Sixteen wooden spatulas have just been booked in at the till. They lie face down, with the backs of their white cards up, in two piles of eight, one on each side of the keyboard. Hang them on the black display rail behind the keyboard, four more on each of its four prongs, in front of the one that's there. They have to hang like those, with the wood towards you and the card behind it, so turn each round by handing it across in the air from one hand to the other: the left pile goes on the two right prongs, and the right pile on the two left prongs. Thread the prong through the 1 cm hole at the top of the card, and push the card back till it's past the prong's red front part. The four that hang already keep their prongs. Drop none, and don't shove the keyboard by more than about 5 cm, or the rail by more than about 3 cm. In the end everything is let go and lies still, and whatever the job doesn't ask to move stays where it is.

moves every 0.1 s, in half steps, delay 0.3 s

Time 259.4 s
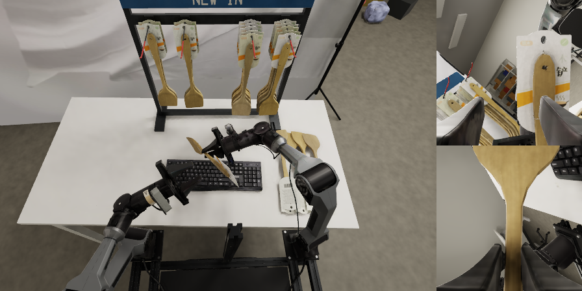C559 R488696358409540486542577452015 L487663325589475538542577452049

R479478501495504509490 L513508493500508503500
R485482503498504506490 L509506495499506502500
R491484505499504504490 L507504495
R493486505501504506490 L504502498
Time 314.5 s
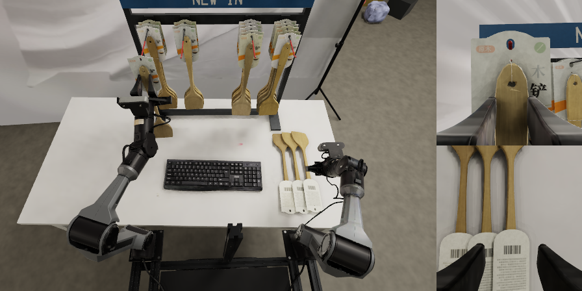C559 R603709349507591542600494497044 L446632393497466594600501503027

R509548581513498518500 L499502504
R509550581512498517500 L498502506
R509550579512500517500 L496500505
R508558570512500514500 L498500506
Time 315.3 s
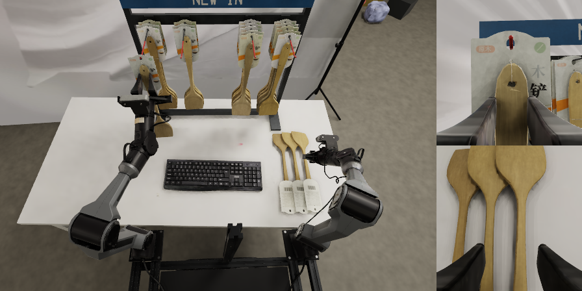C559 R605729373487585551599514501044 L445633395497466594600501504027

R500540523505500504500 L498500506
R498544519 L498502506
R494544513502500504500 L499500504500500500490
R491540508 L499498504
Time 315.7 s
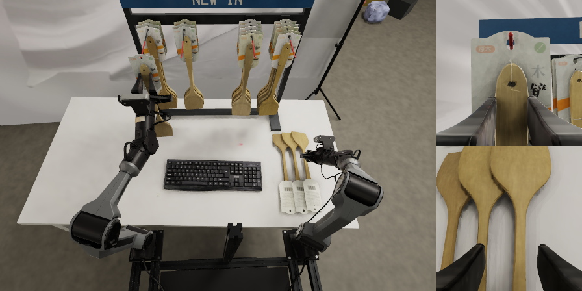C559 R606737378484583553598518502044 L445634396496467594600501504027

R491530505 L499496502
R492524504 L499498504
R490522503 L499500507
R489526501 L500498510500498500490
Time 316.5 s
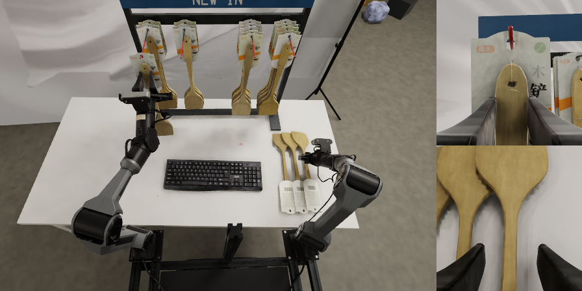C559 R607745381485582555599517502044 L445634399496467594600501505027

R489510501
R489508501
R489508501
R489508501
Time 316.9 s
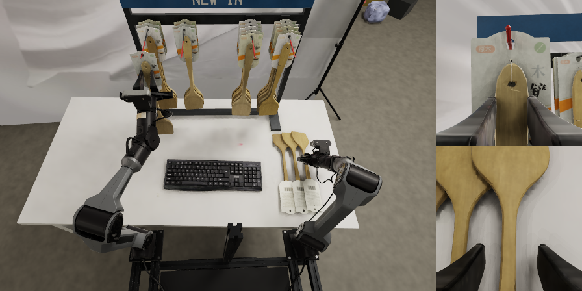C559 R607748381485582555599517502044 L446634400496467594600501505027

R490506500
R492504501
R494502501
R494500501
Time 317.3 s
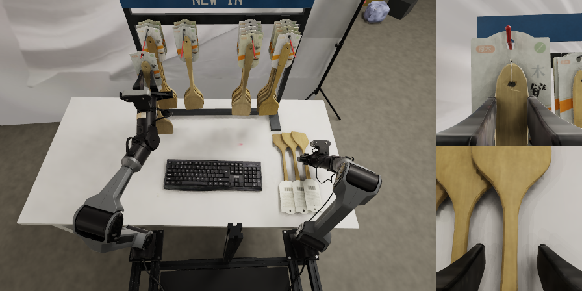C559 R606748381485582554598518501044 L446634400496467594600501505027

hold
hold
hold
hold
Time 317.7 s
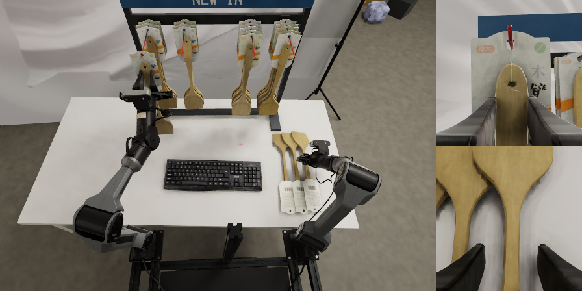C559 R606749381484582554598518501044 L445634400495467594600501505027

hold
hold
R500500500500500500460 L500500528502502501490
R500500500500500500460 L500498558502504501490
R500500500500500500471 L501500570503504500490
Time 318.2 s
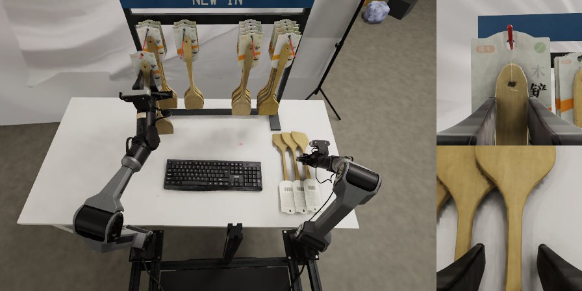C559 R605749381483582554598519502044 L445634400495467594600501505027

R500500500500502500486 L503502577503506500490
R500500500500502500486 L503502579503508502490
R501500498500500500486 L503500574503508502490
R500492500502502501490 L503500574502506501490
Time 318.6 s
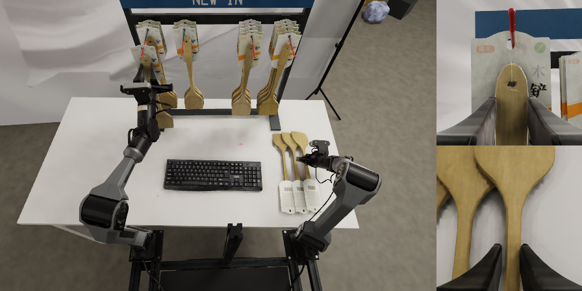C559 R605749381483582554598519502015 L445634409496466594600501505027

R497484500 L503500577
R484460495503508510490 L500498554500502500524
R470434489503514515490 L500500528500502500524
R467426489505516517490 L501500508500502500520
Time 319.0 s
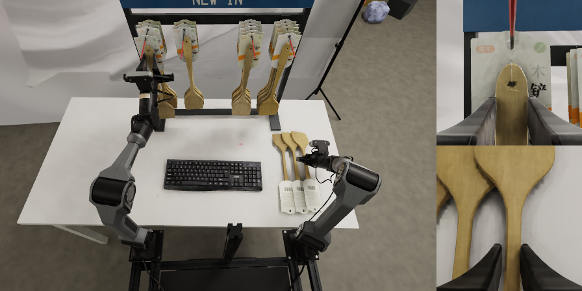C559 R605749381483582554598519501015 L445635422499465594600501502027

R460426483503518518490 L502504504
R452430477504518521490 L502508504
R450434476503518522490 L500508503
R446438475501518524490 L500508487
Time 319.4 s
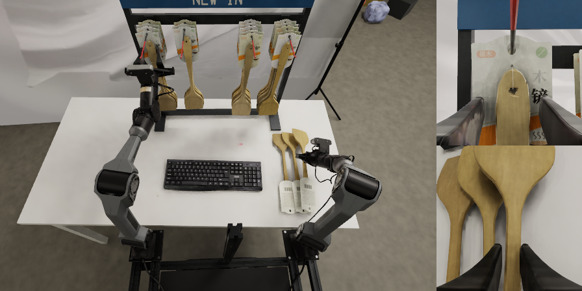C559 R601741379481580556596527494015 L445633427499464593600500501050

R441442471500518526490 L501510470
R444446471500516523490 L501508460
R440450470499514524490 L509500438502502504500
R437454470497512526490 L514494419504504508500
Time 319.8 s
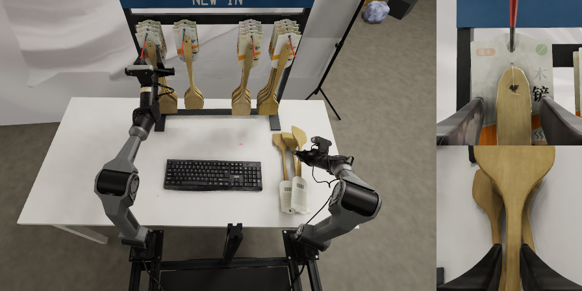C559 R592731375477578559590539484015 L445635427500465594600501501050

R432456469496510527490 L522494408505506509500
R430458470494506526490 L535502408508510516500
R427462470493504525490 L543508411507514521500
R425464469493502525490 L548514413507516523500
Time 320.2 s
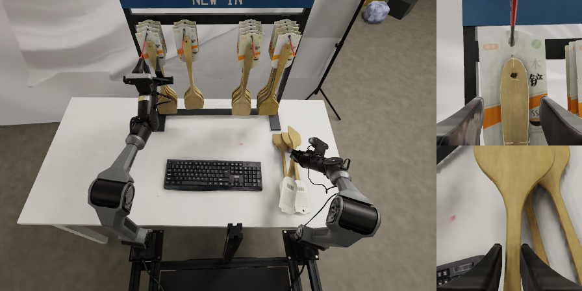C559 R582724370471575559582552475015 L445637418501467594600503500050

R449472477493500518490 L538510436506512518500
R448474482493498518490 L538510436508514516500
R440472483492494517490 L540512430509518517500
R427468483492490519490 L546516416511522519500
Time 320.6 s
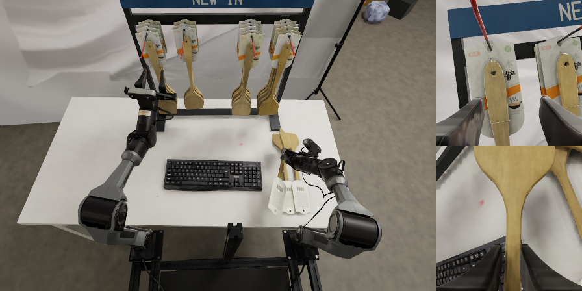C559 R571720365462573557574561471015 L450638406510466594599513495050

R446470490496492515490 L538510436509518515500
R447466496496490515490 L537510435510518513500
R439462500496490515490 L539514429510520513500
R426460500492486517490 L543520417510524516500
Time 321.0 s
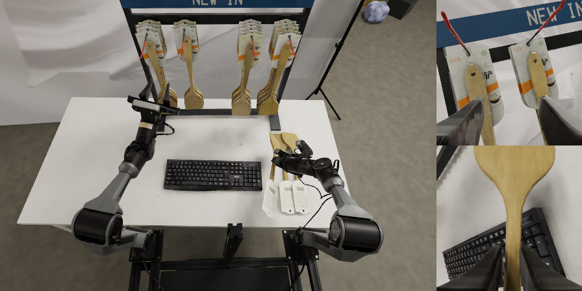C559 R560718361452572550567567468015 L455641396521465591596524487050

R446470503494490513490 L534512435508520512500
R445474505492490514490 L532514434508520512500
R437474506490488515490 L533516427511522512500
R424468506488484518490 L536522416512524514500
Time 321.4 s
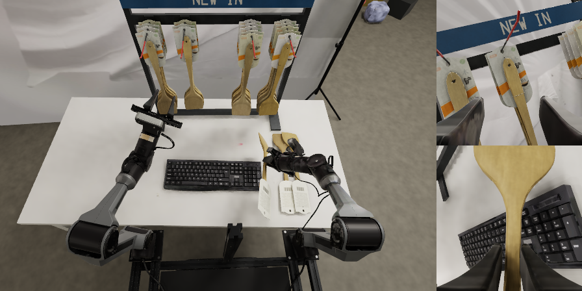C559 R549713359442570542563571469015 L462644384535464587591534477050

R444472506493488515490 L527514437510518510500
R443470508490490515490 L527516434508518512500
R433468510489488517490 L529520428510520513500
R419464509487486520490 L533526417510524516500
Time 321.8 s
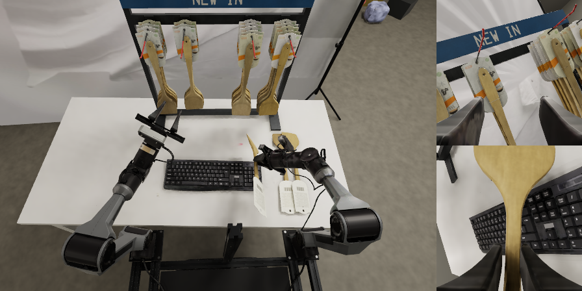C559 R540711358435568533561573468015 L467647375546464581586541469050

R440472508492490517490 L524518437508518512500
R441470507490492515490 L523518436508518512500
R434468509489492517490 L526522429508518512500
R421462509485490519490 L530528417509522515500
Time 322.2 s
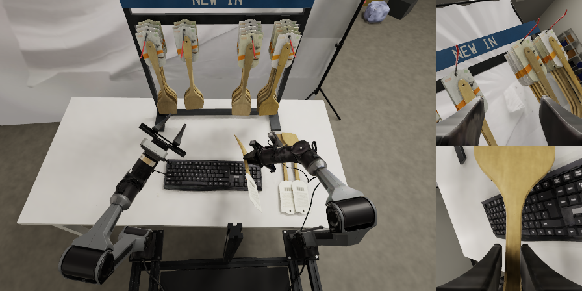C559 R528708359427564522556576467015 L472650363559464573577551462050

R441468507489492517490 L523522436507518511500
R441466507486494517490 L522524433508518512500
R435464505485492519490 L524526427507520513500
R424460506484492520490 L529532416509522515500
